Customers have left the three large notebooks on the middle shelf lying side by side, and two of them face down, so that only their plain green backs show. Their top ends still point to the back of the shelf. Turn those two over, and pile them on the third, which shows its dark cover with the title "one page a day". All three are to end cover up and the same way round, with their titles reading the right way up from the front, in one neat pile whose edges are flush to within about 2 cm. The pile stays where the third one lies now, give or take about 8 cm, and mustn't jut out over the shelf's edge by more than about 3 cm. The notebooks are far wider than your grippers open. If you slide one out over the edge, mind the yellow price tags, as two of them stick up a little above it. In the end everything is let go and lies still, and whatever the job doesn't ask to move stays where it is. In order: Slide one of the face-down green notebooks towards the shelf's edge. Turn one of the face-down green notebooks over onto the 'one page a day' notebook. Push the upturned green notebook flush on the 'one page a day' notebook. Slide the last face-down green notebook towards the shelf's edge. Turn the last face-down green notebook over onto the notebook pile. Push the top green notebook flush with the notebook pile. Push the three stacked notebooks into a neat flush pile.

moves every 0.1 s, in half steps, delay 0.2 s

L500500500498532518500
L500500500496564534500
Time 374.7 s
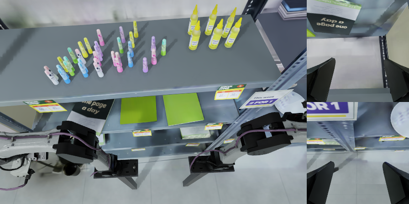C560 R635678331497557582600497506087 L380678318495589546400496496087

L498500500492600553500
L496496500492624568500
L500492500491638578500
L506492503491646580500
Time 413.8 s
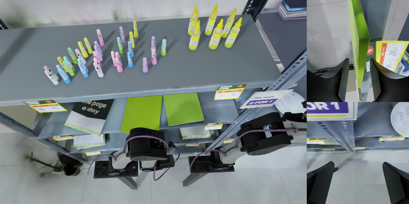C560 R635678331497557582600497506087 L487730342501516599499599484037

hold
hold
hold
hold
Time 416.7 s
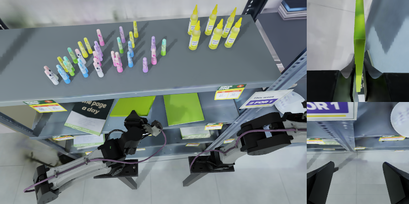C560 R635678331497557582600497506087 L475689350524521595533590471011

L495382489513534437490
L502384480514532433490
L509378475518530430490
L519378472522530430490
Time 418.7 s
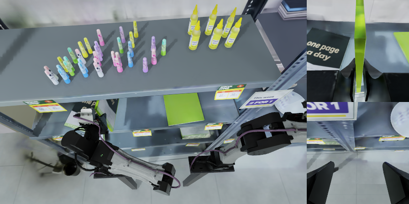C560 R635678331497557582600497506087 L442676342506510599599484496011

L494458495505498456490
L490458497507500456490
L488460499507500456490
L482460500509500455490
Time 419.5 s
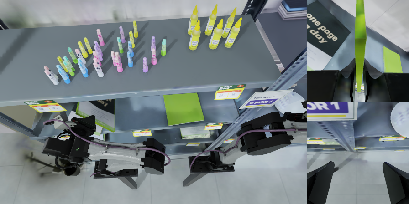C560 R635678331497557582600497506087 L428678339493519598576438517011

L452486499513500455490
L446492498515500457490
L444494500517500458490
L461478504519502472490
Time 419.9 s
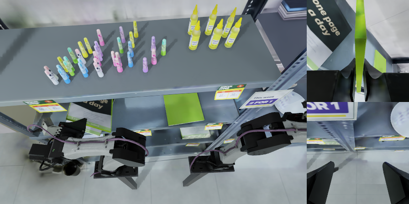C560 R635678331497557582600497506087 L418685338494524597554419524011

L457480503521502470490
L453482503522500466490
L453482505522498464490
L449488502522496462490
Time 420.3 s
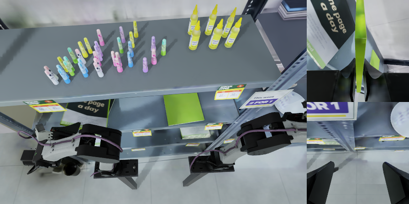C560 R635678331497557582600497506087 L409692336498528596540412526011

L449486504522496462490
L445486504523494460490
L465474506522494466490
L475468507522494468490
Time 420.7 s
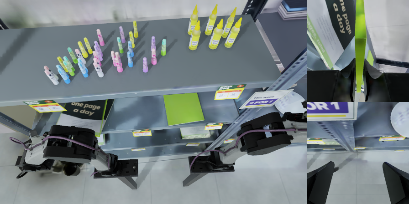C560 R635678331497557582600497506087 L400700335503528596526407527011

L477464509524492468490
L475466509522492466490
L477466509522490466490
L481460510522490468490
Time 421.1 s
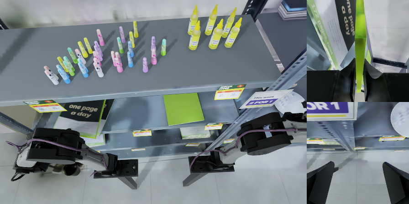C560 R635678331497557582600497506087 L395705334505528596520406526011

L483456510522490468490
L485456510522490468490
L485456510522488468490
L485456510520488468490
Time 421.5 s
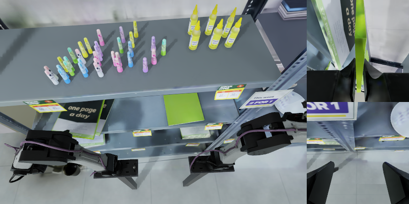C560 R635678331497557582600497506087 L392707333507527596515405526011

L485454510519488470490
L487452511519488472490
L491450511519488474490
L493450511519488474490
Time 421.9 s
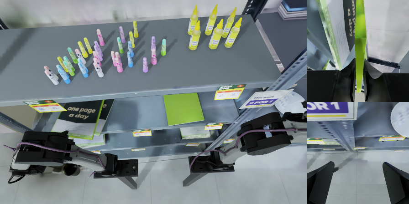C560 R635678331497557582600497506087 L391709333508527596512404526011

L493450511519490474490
L493450511519490474490
L497450512519490476490
L501454512519490478490
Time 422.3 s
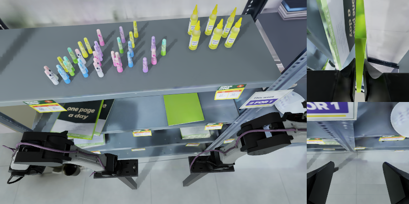C560 R635678331497557582600497506087 L390708333508527596510404526011

L501458512518490482490
L499466510516492486490
L497476508511494491490
L498486504507496495490
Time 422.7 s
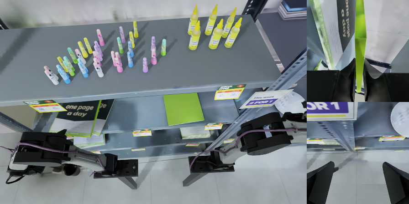C560 R635678331497557582600497506087 L390705334507522597503402522011

L498494502
hold
hold
L500504500
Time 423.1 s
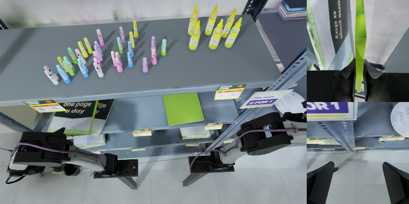C560 R635678331497557582600497506087 L390702334505517598499401517011

L500504500
L500504500
L500504500
L500504500
L500504500
L500504500
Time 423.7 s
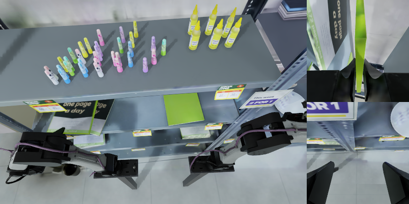C560 R635678331497557582600497506087 L389702334505517598498401517011

L500504498
L500504498
L500504498
L500504500
L494530499498508504490
L488554497496516504490
L488572497494522501490
L500574496492526499490
L514562500492524497490
L518554500494524495490
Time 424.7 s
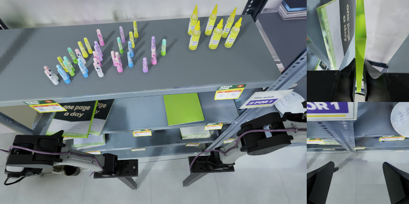C560 R635678331497557582600497506087 L385711334509518598502402518011

L522550498495520493490
L524556499494520497490
L528560497492522501490
L529566495490524501490
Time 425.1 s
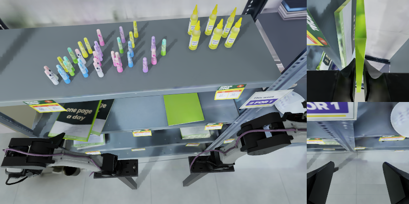C560 R635678331497557582600497506087 L383718334514517597501402517011

L531570495488526501490
L535568494488526501490
L539558492486526502519
L541550491486526502519
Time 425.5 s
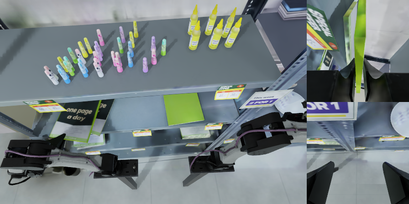C560 R635678331497557582600497506087 L382722334515515598501401515012

L539542490485524504516
L533536490487520505500
L529532489489518505500
L529530489489518505500
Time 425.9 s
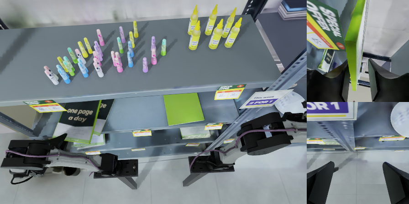C560 R635678331497557582600497506087 L383726335518516597501401516030

L527526491490516503500
L523522493492514501515
L519518494494510501515
L513514493496508502509
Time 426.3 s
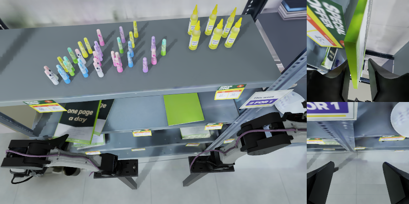C560 R635678331497557582600497506087 L384727334521518596503402518030

L508508497
L504504498
hold
L496500481494502513500
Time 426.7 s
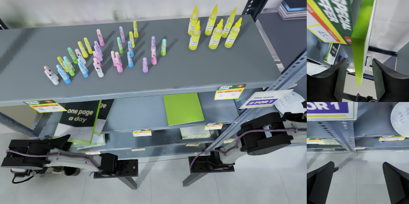C560 R635678331497557582600497506087 L387730334526521594504402521045

L490498461489506529500
L488494448485510543500
L480484441486512553500
L480476447489516561500
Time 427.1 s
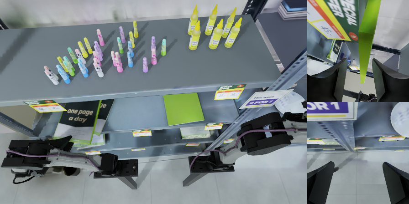C560 R635678331497557582600497506087 L388732332528525593508403523045

L485478456491520561500
L494482465495522560500
L499484472497524560500
L499484476499524560500
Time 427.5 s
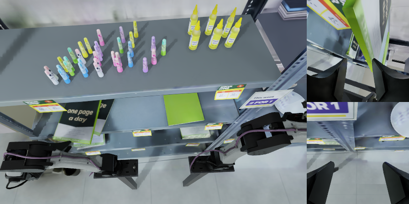C560 R635678331497557582600497506087 L387731325529536589533409526045

L496482479499526562500
L494482483499526562500
L495482487499526562500
L495484489501528561535
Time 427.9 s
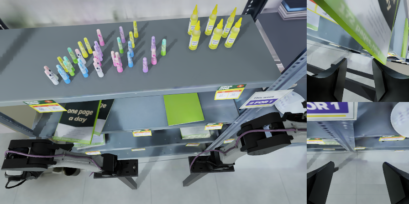C560 R635678331497557582600497506087 L390731322531543585556420520045

L495484491501528561535
L495484493501530561522
L497484492499530560500
L493482493499530560500
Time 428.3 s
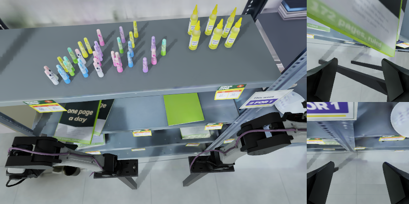C560 R635678331497557582600497506087 L392731321531550581575435511079

L493484493499532560500
L492484497501532561500
L494486499501532561500
L494484499499532560500
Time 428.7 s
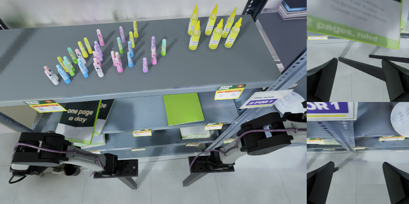C560 R635678331497557582600497506087 L395730320531557576589455498079

L492484499499532560500
L490484499499532560500
L488486499500534558500
L484486498501524546500
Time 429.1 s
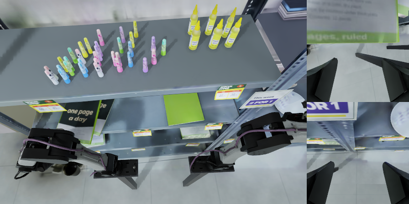C560 R635678331497557582600497506087 L398730320529564571596476483079

L478486500500514532500
L478486500502506522500
L480484502502502518500
L482484502502500514500
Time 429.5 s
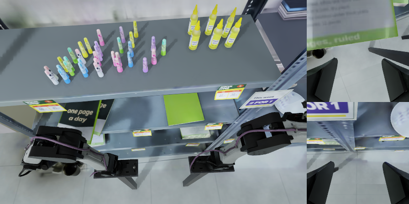C560 R635678331497557582600497506087 L399730319527569567595491471079

L484482502502500514500
L486484502501500512500
L490488503501498508500
L494496501
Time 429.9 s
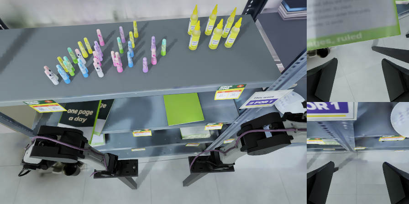C560 R635678331497557582600497506087 L398730319525570567595495470079

hold
hold
hold
hold
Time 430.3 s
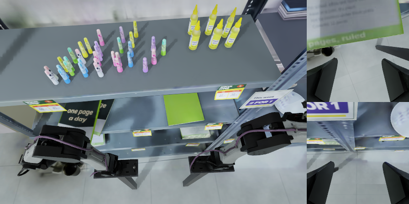C560 R635678331497557582600497506087 L396728319522571567595499470079

L477500506
L451500509
L424498512
L414500513
L428500516501498494500
L445500520501498490500
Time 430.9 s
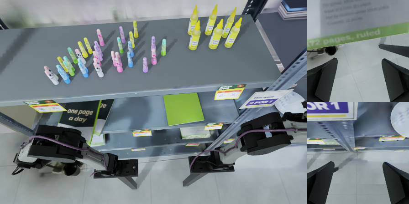C560 R635678331497557582600497506087 L391728320520571567595501470079

L477500530501498488500
L498502536502498486500
L507502541502498486500
L499502544503496488500
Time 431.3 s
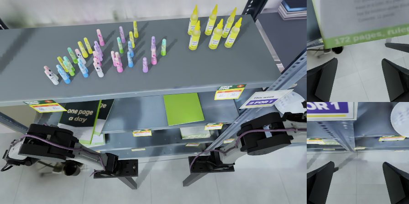C560 R635678331497557582600497506087 L379728323519572567595503469079

L491502543503496492500
L485504545505494494500
L495504548504496496500
L504502551504496496500
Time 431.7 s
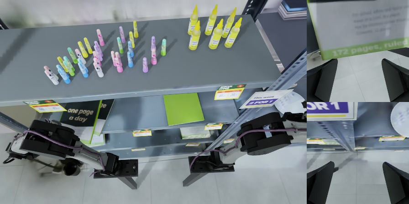C560 R635678331497557582600497506087 L381728328522572566595499469079

L515502550506498497500
L525502549506498497500
L527496547506498499500
L528494551506498499500
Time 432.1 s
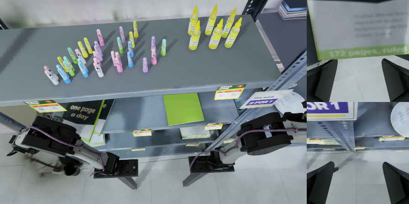C560 R635678331497557582600497506087 L381729334522573565595498470079

L529494549508502497500
L530496552511504495500
L532498554513506493500
L534500556515506494500
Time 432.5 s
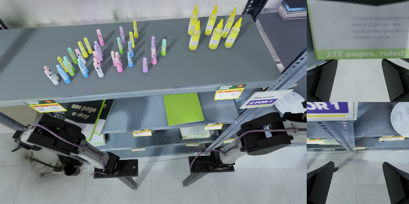C560 R635678331497557582600497506087 L383729336518575563597499474080

L536500556515508492500
L524496541513502493500
L511492531510498497500
L511492531510500499500
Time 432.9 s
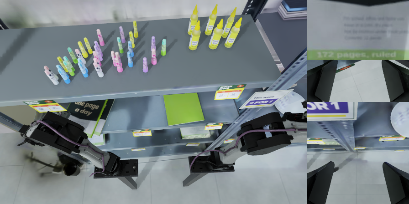C560 R635678331497557582600497506087 L388730341521574564596498471080

L511492529510500499500
L507492523508500499500
L504492519508500499500
L502492516508500499500
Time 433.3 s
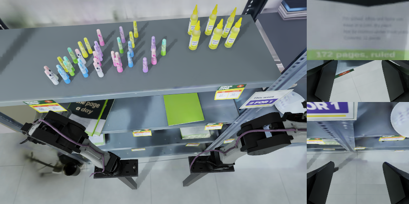C560 R635678331497557582600497506087 L389729343521573565596498471080

L502492514508500499500
L502492516508500499500
L502492514506500499500
L501492512
L499494508
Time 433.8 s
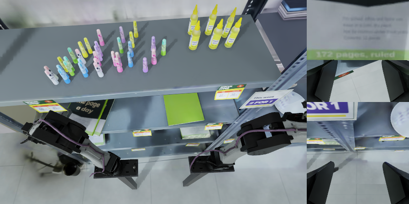C560 R635678331497557582600497506087 L389729344522572566596498471080

L498494504
L498496502
L496496502
L496498500
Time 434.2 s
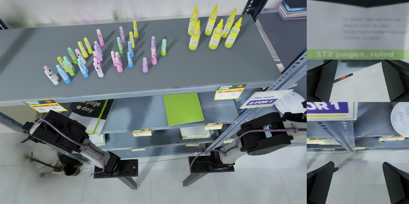C560 R635678331497557582600497506087 L390729345522571567596497471080

L496498500
L496498500
L496498500
L496498500
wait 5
L498476484500498502507
L500454468500498504507
L518434464497498510505
L540428462493500509500
L571446476489504509500
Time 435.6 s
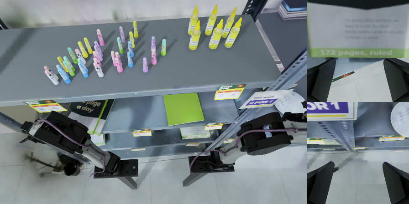C560 R635678331497557582600497506087 L389724345519570569596502471086

L597476481483508506500
L602504485478508502500
L598514487476506501500
L588516488475504505500
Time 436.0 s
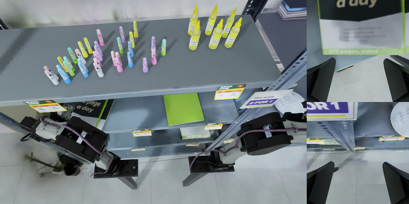C560 R635678331497557582600497506087 L397711345513569571593516467086

L590516488477504509500
L558518486479498508500
L550518485481496510500
L552520486482496514500
